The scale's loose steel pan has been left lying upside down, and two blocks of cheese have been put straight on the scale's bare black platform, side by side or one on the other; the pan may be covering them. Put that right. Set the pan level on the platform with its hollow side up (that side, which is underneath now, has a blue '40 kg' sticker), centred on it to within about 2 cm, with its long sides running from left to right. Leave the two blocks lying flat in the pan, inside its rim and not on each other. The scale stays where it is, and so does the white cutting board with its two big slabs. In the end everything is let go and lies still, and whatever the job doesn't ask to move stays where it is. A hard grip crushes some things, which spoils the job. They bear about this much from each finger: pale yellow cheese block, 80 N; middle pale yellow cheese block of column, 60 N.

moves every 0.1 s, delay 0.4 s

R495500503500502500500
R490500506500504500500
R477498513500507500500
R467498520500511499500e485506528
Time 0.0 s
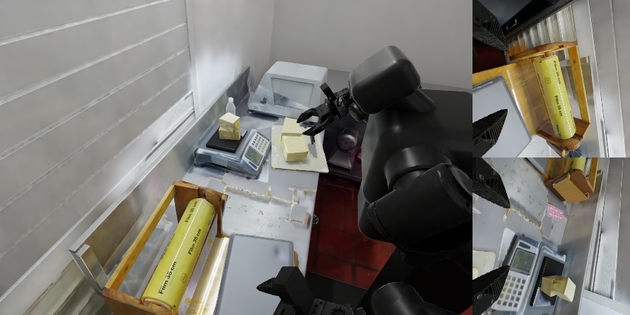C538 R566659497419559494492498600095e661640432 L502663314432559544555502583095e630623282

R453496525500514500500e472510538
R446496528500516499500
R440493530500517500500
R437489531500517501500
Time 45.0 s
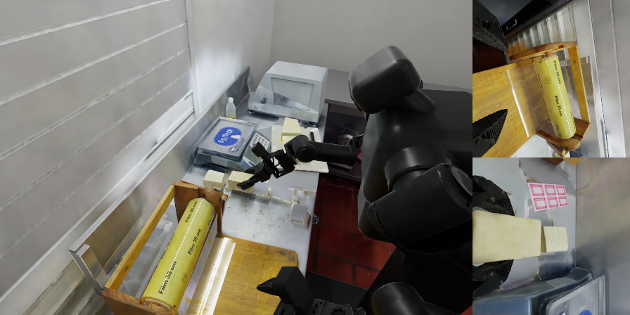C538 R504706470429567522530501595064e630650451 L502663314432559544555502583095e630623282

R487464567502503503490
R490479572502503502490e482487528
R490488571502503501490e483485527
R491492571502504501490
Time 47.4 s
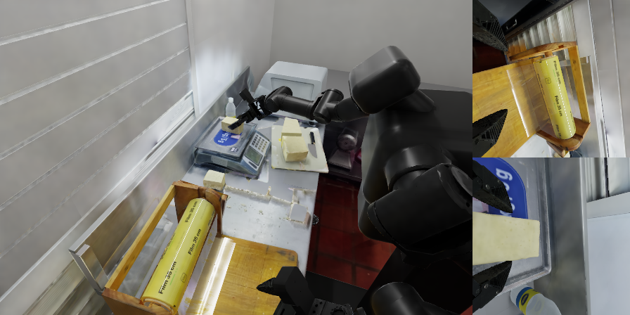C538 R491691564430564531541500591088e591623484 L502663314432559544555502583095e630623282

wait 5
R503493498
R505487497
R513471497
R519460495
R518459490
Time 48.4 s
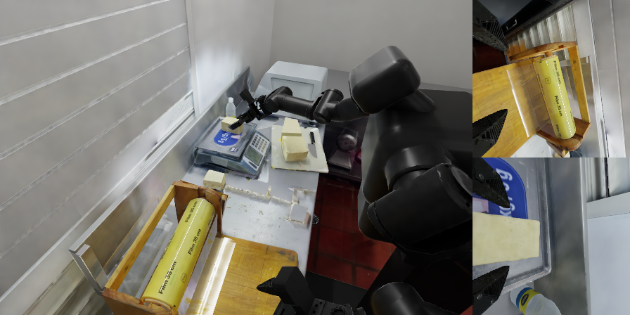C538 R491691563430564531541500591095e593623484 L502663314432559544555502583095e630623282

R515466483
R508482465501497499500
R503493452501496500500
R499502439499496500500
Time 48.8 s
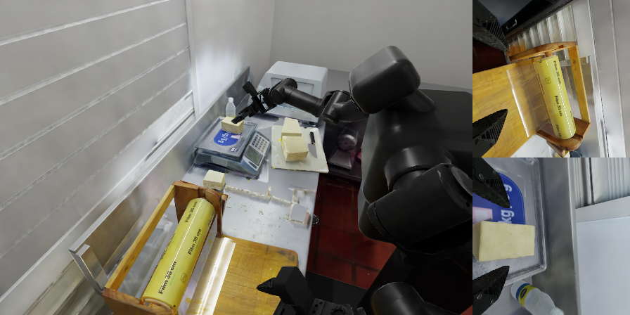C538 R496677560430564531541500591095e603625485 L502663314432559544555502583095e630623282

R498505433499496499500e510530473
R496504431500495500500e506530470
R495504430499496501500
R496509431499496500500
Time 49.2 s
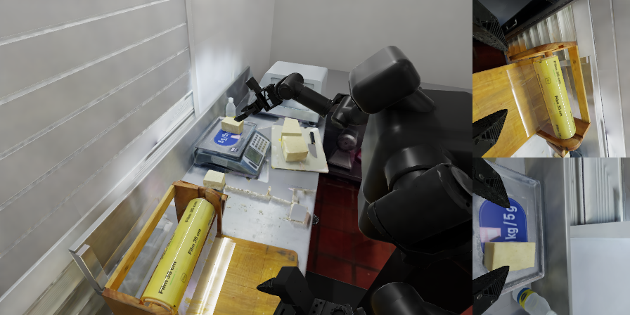C538 R498671546429564530538499592095e611630483 L502663314432559544555502583095e630623282

R495512431499495501500
R496522433499494500500
R498531435499494499500
R498540441499494499500
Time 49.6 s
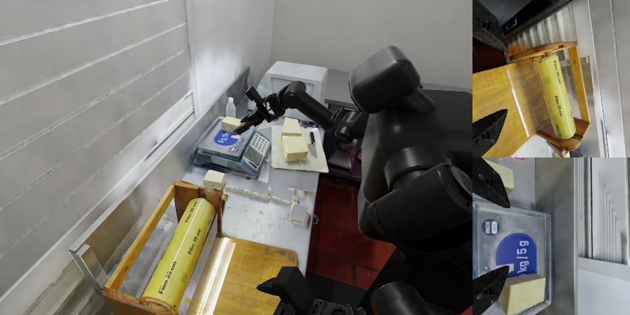C538 R496673519428564526534499594095e614640472 L502663314432559544555502583095e630623282

R499547445499493500500
R498551453499494499500
R497552459499494498500
R489541475499496499500
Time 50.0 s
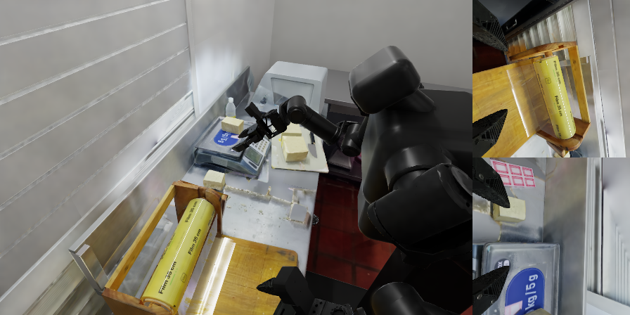C538 R494683492425563520526499597095e618648460 L502663314432559544555502583095e630623282

R484534490
R483520499
R487511499
R493503500
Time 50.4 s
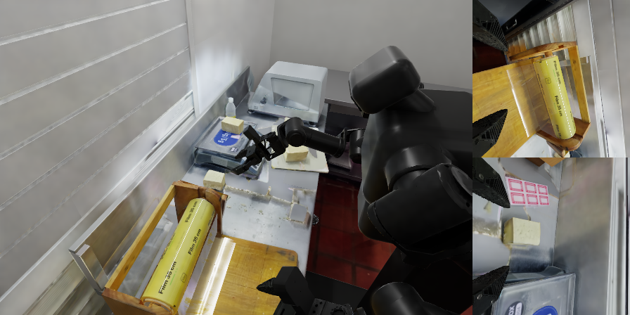C538 R492702477424564515519500598095e620650455 L502663314432559544555502583095e630623282

R498500499
hold
hold
R496502500500501500500
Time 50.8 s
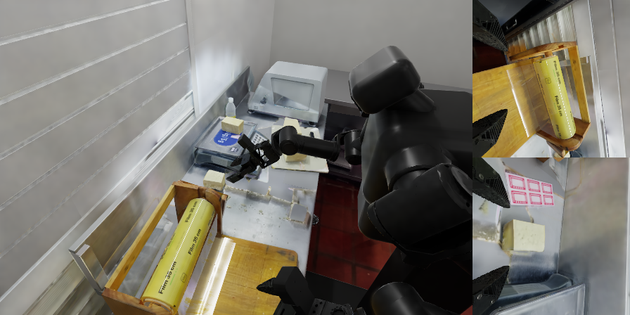C538 R487707477425564515519500598095e617651454 L502663314432559544555502583095e630623282

R493505501500502500500
R485511501500505500500
R479515502500507500500
R476517500499504500500
R476517503e474496504
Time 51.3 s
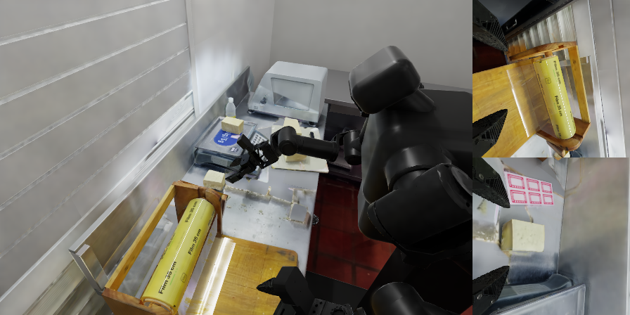C538 R486708477425564515520500598095e615651453 L502663314432559544555502583095e630623282

R479516505e476494508
R481515507
R486511505
R490506502
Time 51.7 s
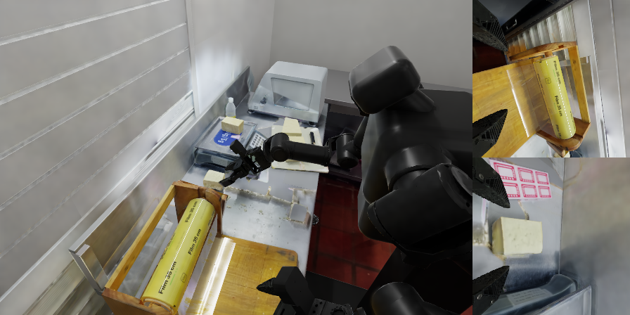C538 R477716478426564520526500596095e606652450 L502663314432559544555502583095e630623282

R494502500500500500460
R498500500500500500460
R499499499500500500462
R500500499500500500477
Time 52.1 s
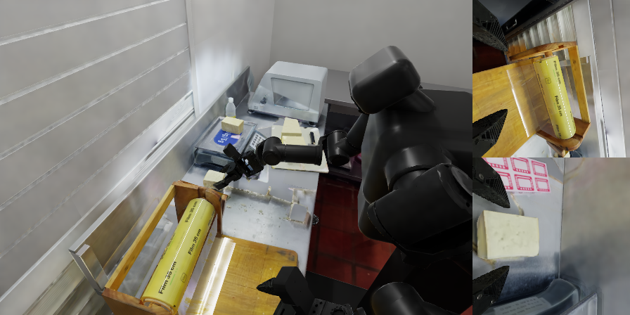C538 R472721480426564520526500596095e599650451 L502663314432559544555502583095e630623282

R500500499500500500486
R500500499500500500486e500498504
R500500499500500500486e500498504
hold
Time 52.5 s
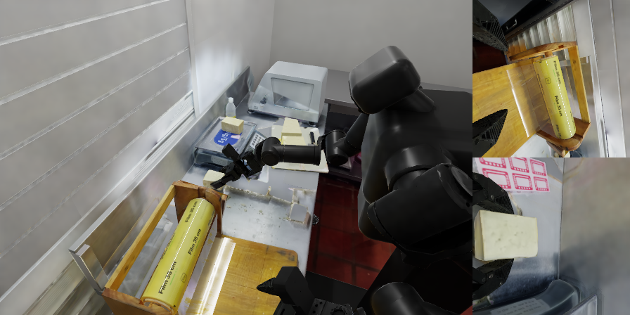C538 R471721480426564521527500596068e598650451 L502663314432559544555502583095e630623282

hold
hold
hold
R500493500
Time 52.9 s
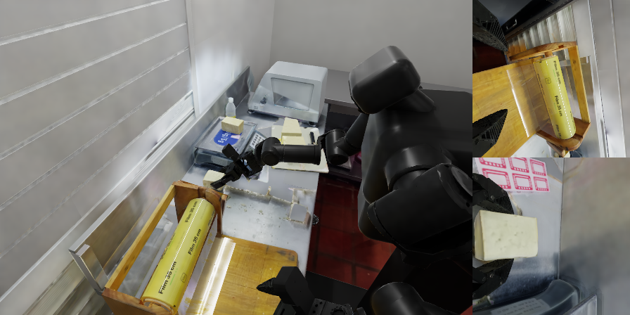C538 R471721480426564521527499596067e598650452 L502663314432559544555502583095e630623282

R500486501
R499466504
R498449508
R497435516501501503490
R499431521
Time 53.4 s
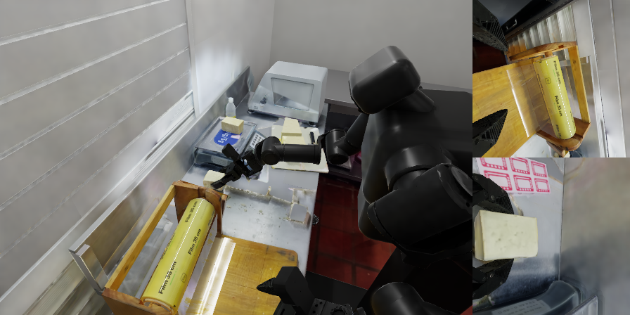C538 R472720479427565520526500597067e598650453 L502663314432559544555502583095e630623282

R501433536502502503490
R502437547502502503490
R506455560502502502490
R507467568502503502490
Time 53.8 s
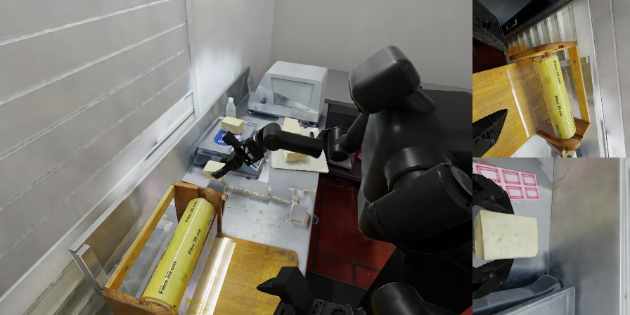C538 R473703481428567519526501597067e600648457 L502663314432559544555502583095e630623282

R511482573502504501490
R512489573501503501490
R511493567501503501490
R510493562502503501490
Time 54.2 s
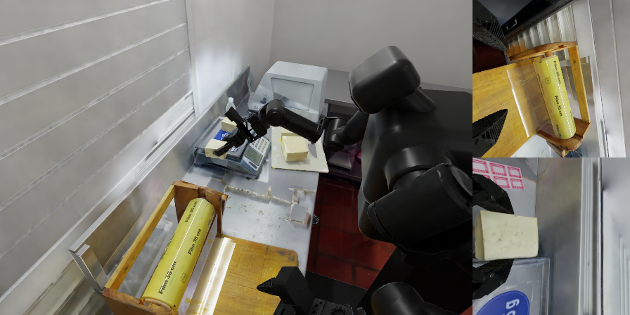C538 R475684498427566520527501596067e600642466 L502663314432559544555502583095e630623282

R506499544502502501490
R504506531e496496503
R501514514e496503496
R498519505
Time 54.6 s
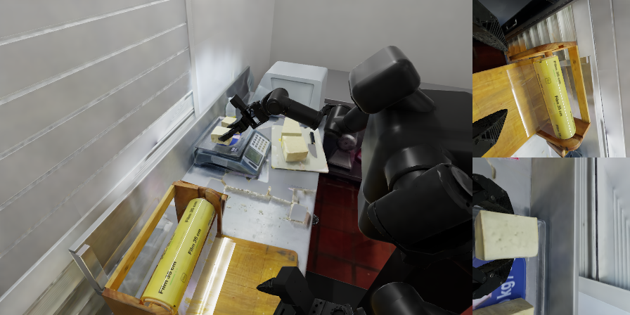C538 R480683526428565522529501596067e601635476 L502663314432559544555502583095e630623282

R497516502
R499513501
R499503502501500501529
R499500501500500501529
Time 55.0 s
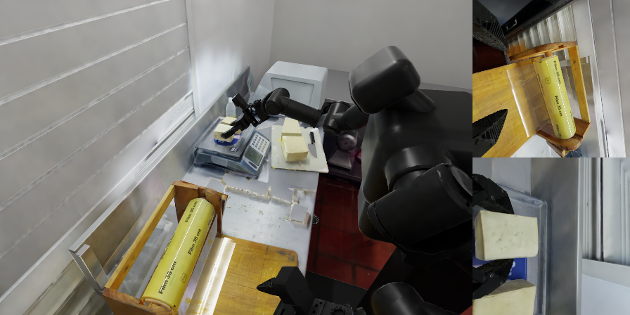C538 R482687533428565523531500595067e600633478 L502663314432559544555502583095e630623282

R500500501500501501525
R501500502500501500511
hold
hold
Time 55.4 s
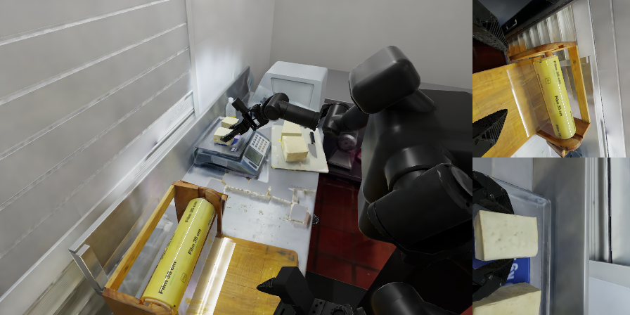C538 R481691533427564523530500595084e599634477 L502663314432559544555502583095e630623282

hold
hold
hold
hold
